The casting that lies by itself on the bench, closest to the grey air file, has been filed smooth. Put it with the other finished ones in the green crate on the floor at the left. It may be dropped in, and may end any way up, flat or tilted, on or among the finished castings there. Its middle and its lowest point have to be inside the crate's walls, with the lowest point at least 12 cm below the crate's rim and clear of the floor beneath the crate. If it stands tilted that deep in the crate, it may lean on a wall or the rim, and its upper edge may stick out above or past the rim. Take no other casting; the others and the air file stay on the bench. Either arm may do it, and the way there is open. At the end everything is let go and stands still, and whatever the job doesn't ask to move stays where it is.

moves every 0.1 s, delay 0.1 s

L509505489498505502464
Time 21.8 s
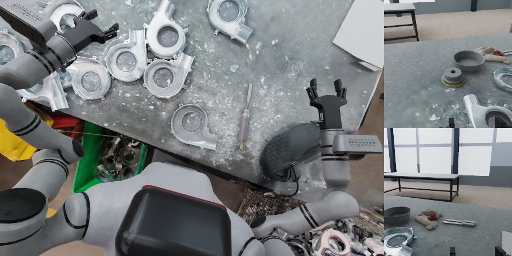C594 R594637274503527596600498497064e551629163 L437636317543557570585501447065e409626222

L519510478497510505463
L523512473497512506475
L522512473496512506493
L521512475496511505500e490497496
L521510475497511506500e489497496
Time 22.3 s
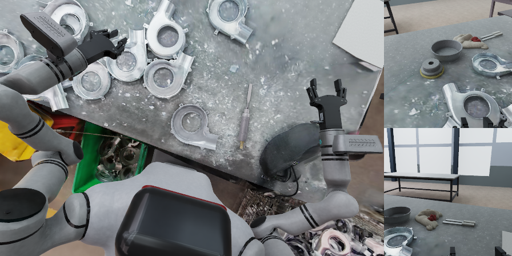C594 R594637274503527596600498497064e551629163 L447641306549564558574505433029e409626221

L519510474497511506500
L519511474496511506500
L520511475496511506500
L521510475497511506500
L520509475497511505500e496497503
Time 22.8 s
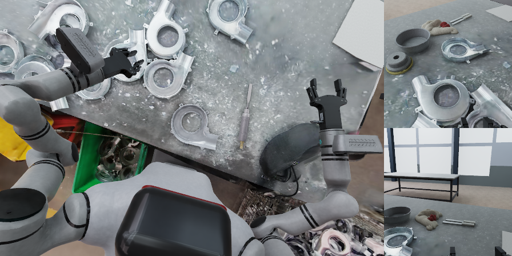C594 R594637274503527596600498497064e551629163 L457647293552573544558507419029e407625222

L521510475497511505500e496497505
L520510475497512506500
L520510476497511506500
L520511476497511506500
L522512475497511506500
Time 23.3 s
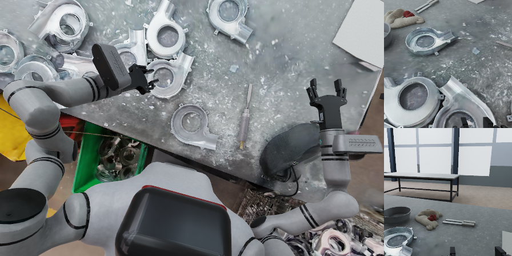C594 R594637274503527596600498497064e551629163 L467652281552580530542507409029e407624225

L521511476497511505500
L521511477497511505500e502495514
L521513477496511506500e501494516
L518512481498511505500
L512507489499506503500
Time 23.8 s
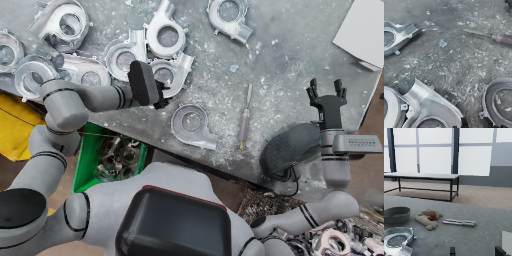C594 R594637274503527596600498497064e551629163 L479659267548587513520504402029e410623231

L510507491498505502500
L510508490498506503500e501496510
L510508490499505503500e500495510
L508506493500504502500
L506505495499503502500
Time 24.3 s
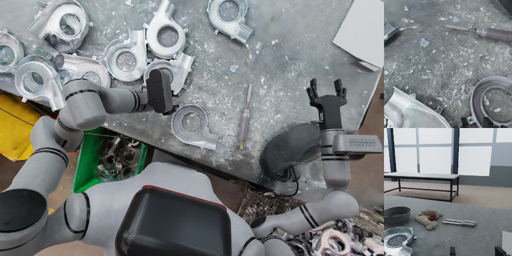C594 R594637274503527596600498497064e551629163 L484663261545589506511502401029e413622235

L505504496499503501500
L505503496
L505503496499502501500e499496507
L505504496499503501500e498495509
L503504497500503502500
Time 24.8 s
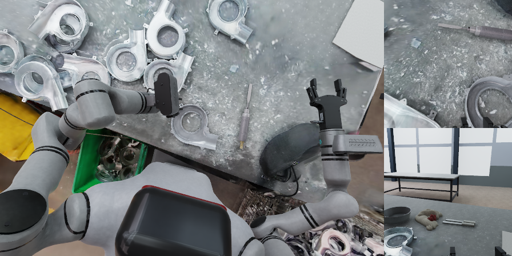C594 R594637274503527596600498497064e551629163 L487664259543590503507500400029e414621237

L502502498
hold
hold
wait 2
L506514501
L511526503
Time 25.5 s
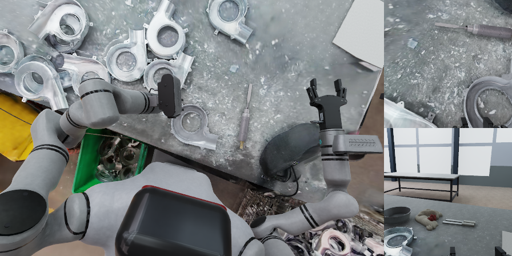C594 R594637274503527596600498497064e551629163 L488666258542591502504500400029e414621238

L512526503
L508515502
L507512500e496498501
L507514500e495497503
L505513502
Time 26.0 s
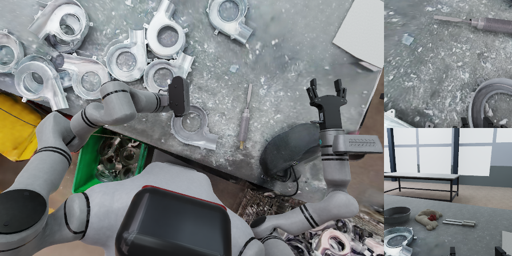C594 R594637274503527596600498497064e551629163 L493677259542591502504500400029e415622236

L505510502
L505508501
L504507500
L503506500e495496505
L504506500e495495506
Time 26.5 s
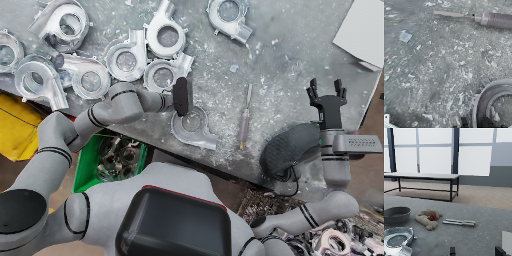C594 R594637274503527596600498497064e551629163 L495681259542591502505500400029e416622236

L502505503
L502505502
L502503501
hold
hold
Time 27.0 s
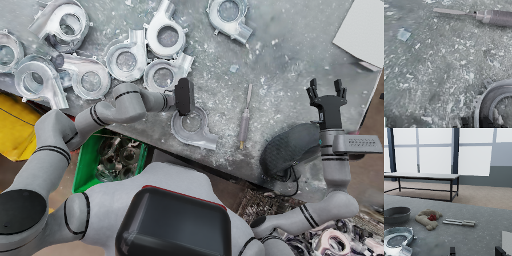C594 R594637274503527596600498497064e551629163 L496684260542591502505500400029e415621237

hold
hold
L500499500500500499472
L500499500500500499472
L500500500500500500484
hold
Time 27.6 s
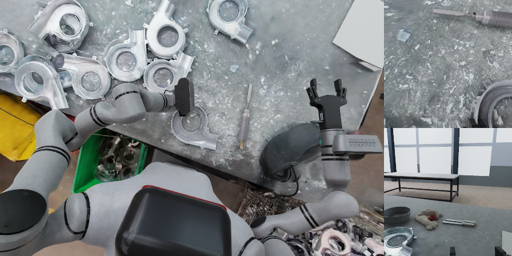C594 R594637274503527596600498497064e551629163 L496684259542591502504500400005e415622237

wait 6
L499492500
L499484500
L500471500
L500462500
L502463500
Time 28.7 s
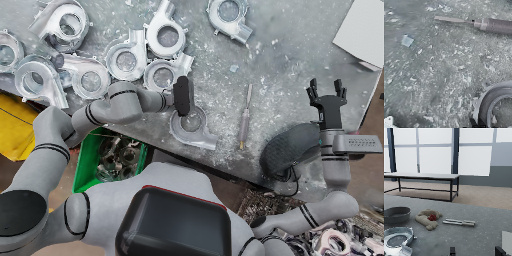C594 R594637274503527596600498497064e551629163 L496675260542591502505500400005e416620240

L501468500
L500482499
L500494500
hold
hold
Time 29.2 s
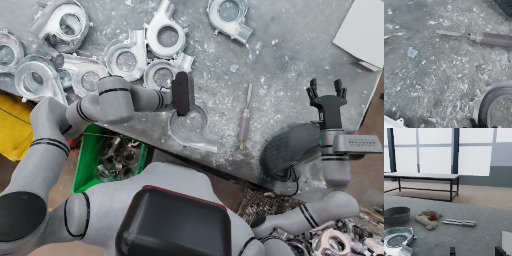C594 R594637274503527596600498497064e551629163 L496666260542591502505500400005e417617245

hold
L495498498
L489498497
L479498495500502500496
L473497494
L467497493500502501496
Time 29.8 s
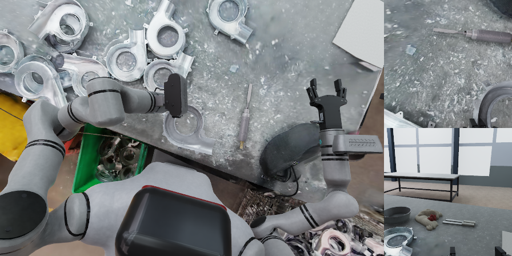C594 R594637274503527596600498497064e551629163 L490664258543590502502501400005e412616243

L465497492500504502496
L463497492500504502496
L475498495
L475498494499502501496
L470495492500505500496
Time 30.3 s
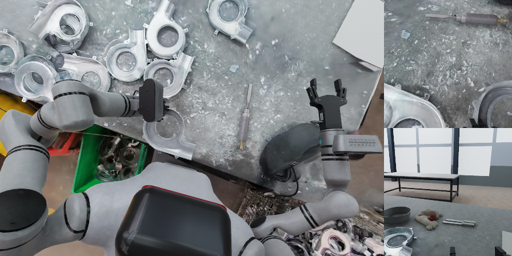C594 R594637274503527596600498497064e551629163 L475663255541591499496501400005e399614238

L463496492500505501496
L475498494
L476498494500502501496
L470495491500505501496
L464496490500504502496
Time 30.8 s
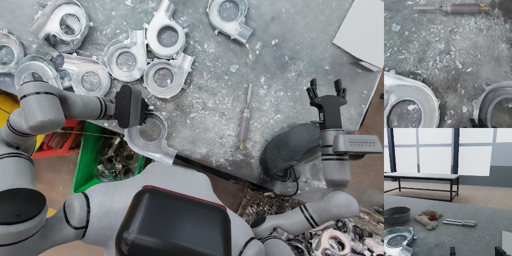C594 R594637274503527596600498497064e551629163 L461660252540592497488502401005e388609231

L475498493
L475498492499503501496
L470495491500505501496
L464496490500504502496e484488474
L475498492e491494481
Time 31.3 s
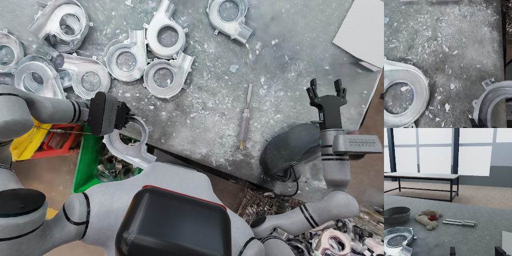C594 R594637274503527596600498497064e551629163 L446658248538592495479503402005e379603221

L476498491499502501496
L470496490500504500496
L463496488499504502496
L475498491
L476498491499502501496
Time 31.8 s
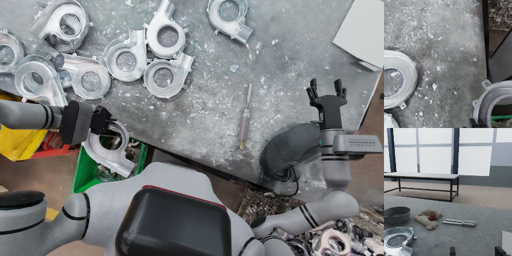C594 R594637274503527596600498497064e551629163 L431656244535593493472503404005e373598210

L471496489500504500496
L464497486499504502496
L476498490
L477498489499502501496
L471498487500504500496
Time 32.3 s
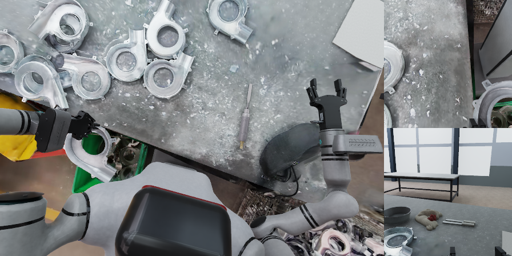C594 R594637274503527596600498497064e551629163 L419655240533594491466503406005e371593202

L465498484499504502496
L477498489
L478500488499502501496
L472501485500504500496
L466502481499504501496
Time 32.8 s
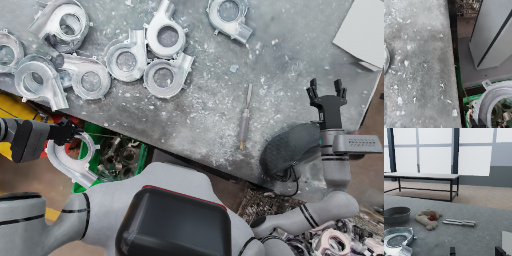C594 R594637274503527596600498497064e551629163 L404654235532594489458504409005e370588193

L477502487
L479505486499502502496
L475508482500504502496e502490484
L471510478499503501496e503490482
L480506484499502501496
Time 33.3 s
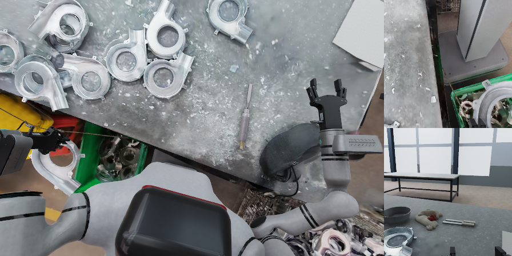C594 R594637274503527596600498497064e551629163 L391657227529595487451503413005e371585186

L484510484499502501496
L482517480500504501496
L480521475500504501496
L488514483
L491516483499501501496
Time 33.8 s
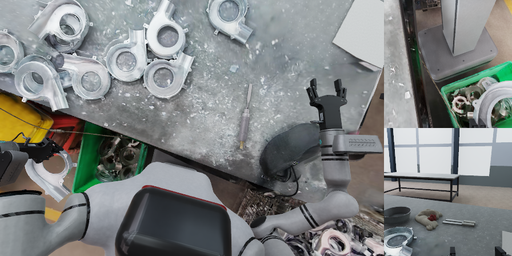C594 R594637274503527596600498497064e551629163 L381663219527595486444503417005e374585180

L489523480500504501496
L488527476500504501496
L493517484
L495518484499502501496
L493526481500505501496
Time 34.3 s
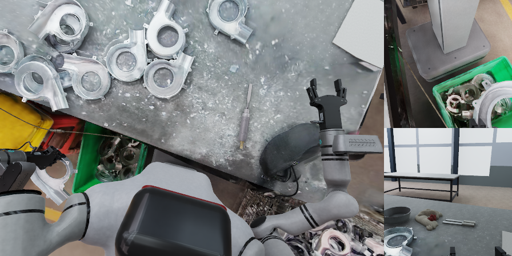C594 R594637274503527596600498497064e551629163 L376674210524596484439502421005e378588175

L493530477500505501496
L495519485
L497519486499502501496
L495526483500504501496
L496531479500505501496
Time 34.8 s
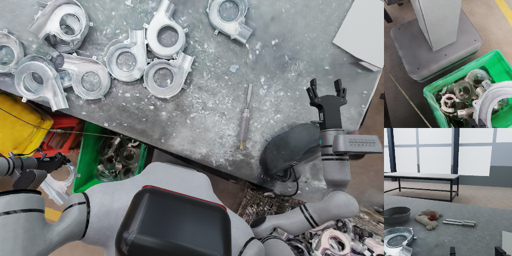C594 R594637274503527596600498497064e551629163 L373686202521596483433501426005e381592173

L497520485
L499520486500502500496
L496527483500504501496
L497532480500505501496
L499521488500503500496
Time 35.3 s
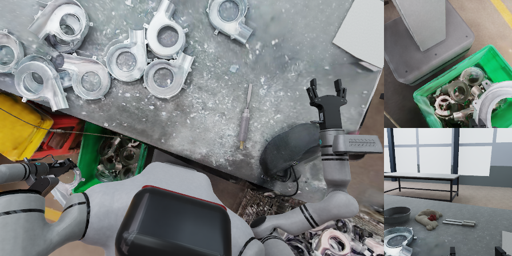C594 R594637274503527596600498497064e551629163 L370699193518597482427501432005e385597171

L499520488500502500496
L497527485501505501496
L499530481500505501496
L500521488500503501496
L499517492500502501496
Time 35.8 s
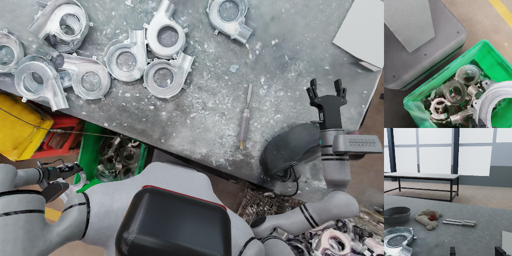C594 R594637274503527596600498497064e551629163 L369712186515597482422500437005e388602172

L498517491500503500496
L500516490
L500513494500502501496
L501511495
L500508494
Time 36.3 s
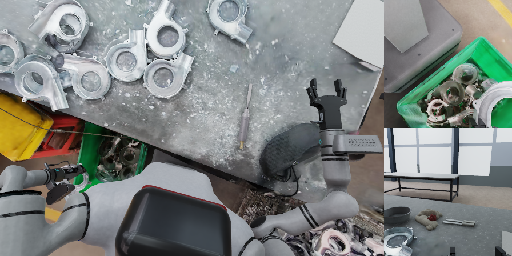C594 R594637274503527596600498497064e551629163 L368719182514597481420500440005e390605174

L500507495500501500496
L500507497
L501506497500501500496
L500506496
L500505496
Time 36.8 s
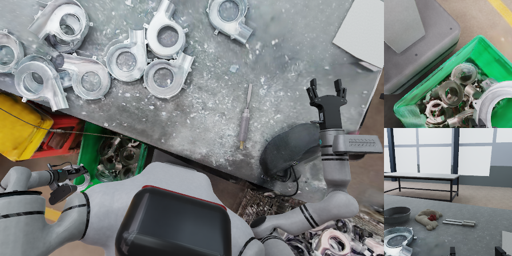C594 R594637274503527596600498497064e551629163 L368723180513597481419500442005e390607175

L501502498
hold
hold
hold
L500501499500501500532
L500500499500501500532
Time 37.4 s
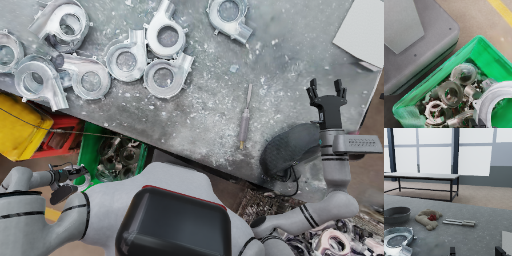C594 R594637274503527596600498497064e551629163 L368724180513597481419500442008e390607176

L500500499500500500525
L501500499499500500507
hold
hold
hold
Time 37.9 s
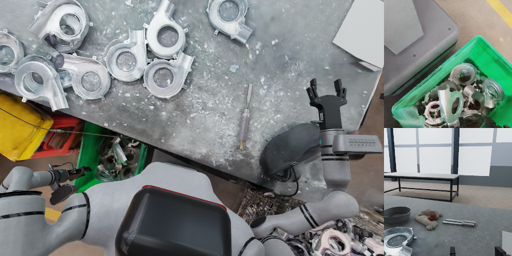C594 R594637274503527596600498497064e551629163 L368724180512597481418499442036e390607175

hold
L500485500
L500470500
L497463495
L497463494
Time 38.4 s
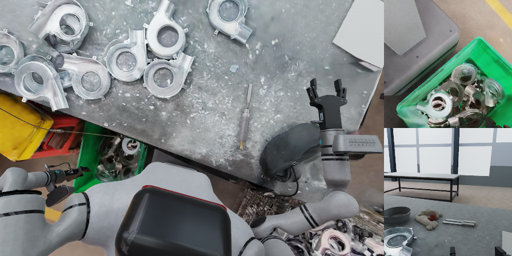C594 R594637274503527596600498497064e551629163 L369716181513597481418500443036e390604172

L497478496
L498493496
hold
hold
hold
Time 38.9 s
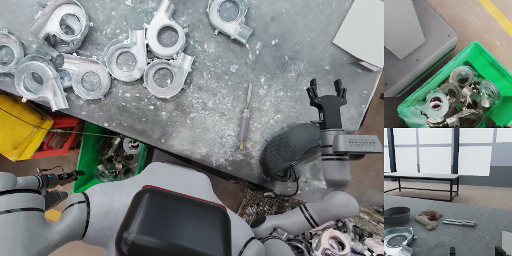C594 R594637274503527596600498497064e551629163 L368709179513597480418499443036e390599167

hold
hold
hold
hold
hold
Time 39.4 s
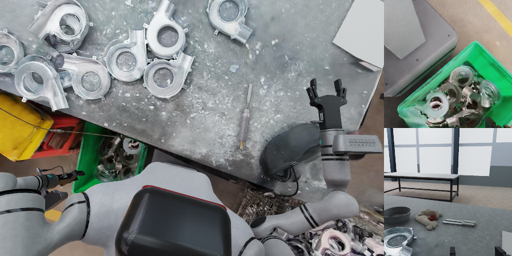C594 R594637274503527596600498497064e551629163 L368709179513597480418499442036e390598167

hold
hold
hold
hold
hold
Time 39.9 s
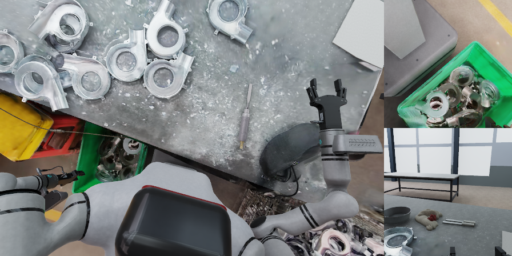C594 R594637274503527596600498497064e551629163 L368709179513597480418499442036e390598167

done
